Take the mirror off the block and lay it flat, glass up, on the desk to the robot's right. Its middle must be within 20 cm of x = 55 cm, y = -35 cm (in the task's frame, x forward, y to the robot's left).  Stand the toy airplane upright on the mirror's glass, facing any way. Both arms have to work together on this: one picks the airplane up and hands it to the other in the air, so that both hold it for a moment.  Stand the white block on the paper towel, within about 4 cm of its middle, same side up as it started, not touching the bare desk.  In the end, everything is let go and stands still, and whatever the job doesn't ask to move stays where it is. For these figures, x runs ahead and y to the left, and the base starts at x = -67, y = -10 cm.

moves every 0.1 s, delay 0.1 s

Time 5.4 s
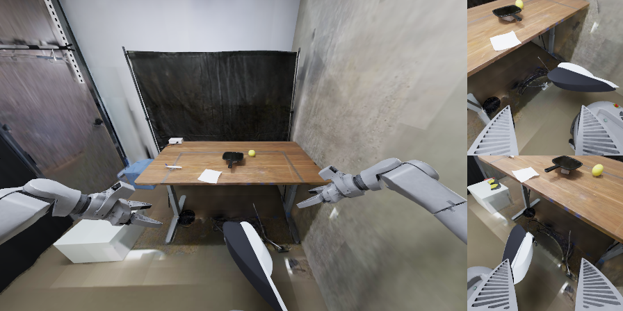C530 R589635378460580545573499568119e619581261 L416636355546578543568501427119e381561235 E500530

B516516496
B516516496
B516516496
B516515495
B516515495
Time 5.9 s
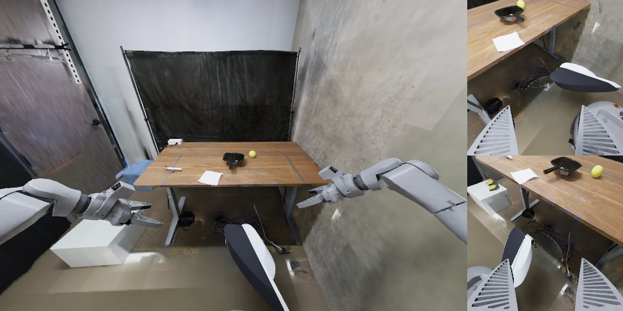C530 R589635378460580545573499568119e619581261 L416636355546578543568501427119e381561235 E500530

B516515495
B516515496
B516516496
B516516496
B516516496
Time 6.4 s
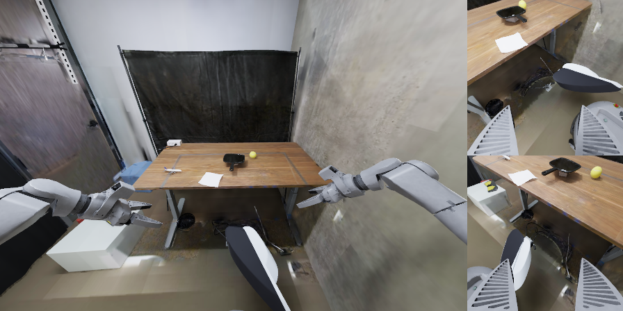C530 R589635378460580545573499568119e619581261 L416636355546578543568501427119e381561235 E500530

B516516496
B516515495
B516515495
B516515495
B516515496
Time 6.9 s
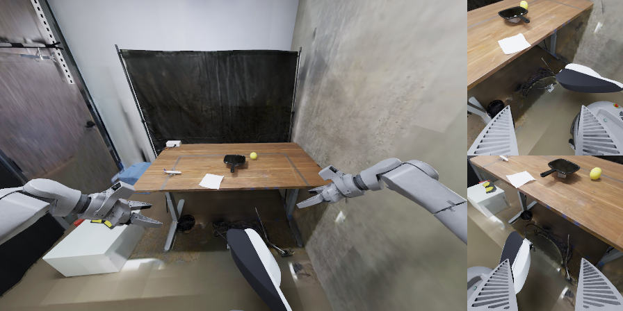C530 R589635378460580545573499568119e619581261 L416636355546578543568501427119e381561235 E500530

B516516496
B516516496
B516516495
B516515495
B516515496
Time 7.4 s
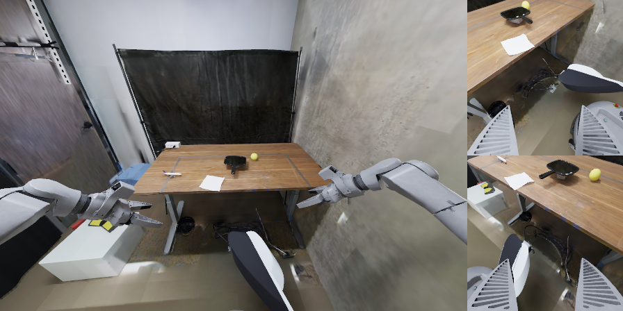C530 R589635378460580545573499568119e619581261 L416636355546578543568501427119e381561235 E500530

B516515496
B516515496
B516516495
B516516495
B516516496
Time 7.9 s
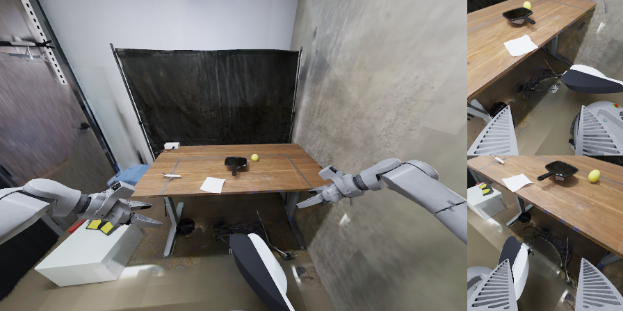C530 R589635378460580545573499568119e619581261 L416636355546578543568501427119e381561235 E500530

B516516496
B516515496
B516515495
B516515495
B516515495
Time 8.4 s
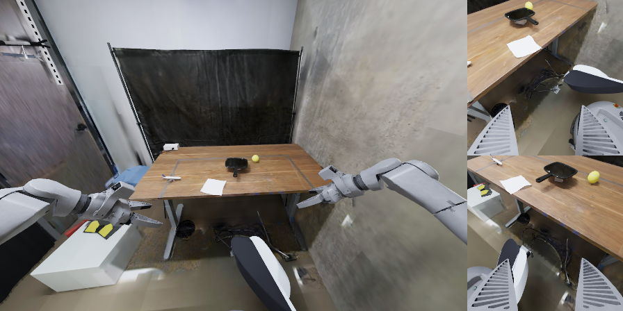C530 R589635378460580545573499568119e619581261 L416636355546578543568501427119e381561235 E500530

B516516496
B516516496
B516516496
B516516496
B516515496
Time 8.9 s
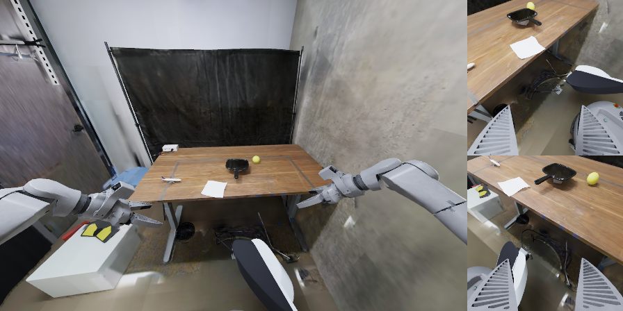C530 R589635378460580545573499568119e619581261 L416636355546578543568501427119e381561235 E500530

B516515495
B516515495
B516515495
B516516496
B515516496
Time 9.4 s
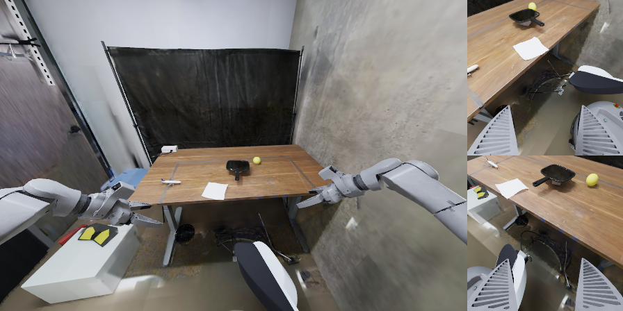C530 R589635378460580545573499568119e619581261 L416636355546578543568501427119e381561235 E500530

B515516496
B515516496
B516515495
B516515495
B516515495
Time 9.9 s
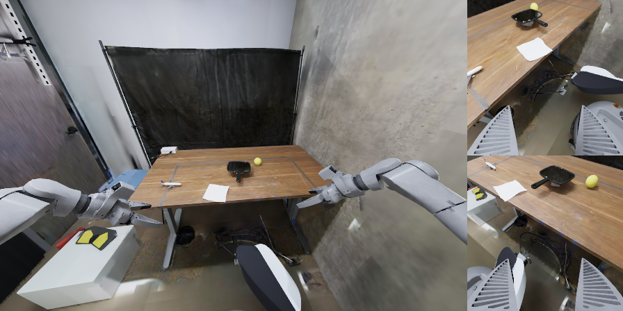C530 R589635378460580545573499568119e619581261 L416636355546578543568501427119e381561235 E500530

B516515495
B516516496
B516516496
B516516496
B516516496
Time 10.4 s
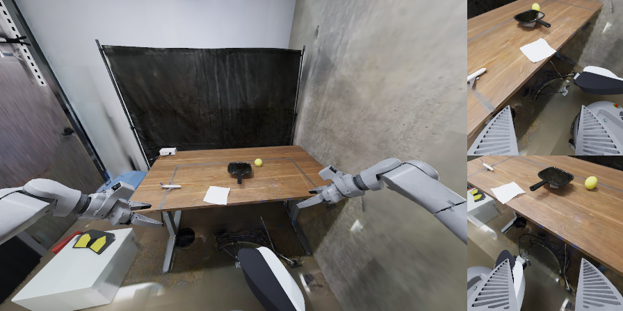C530 R589635378460580545573499568119e619581261 L416636355546578543568501427119e381561235 E500530

B516515496
B516515496
B516515495
B515515495
B515516495
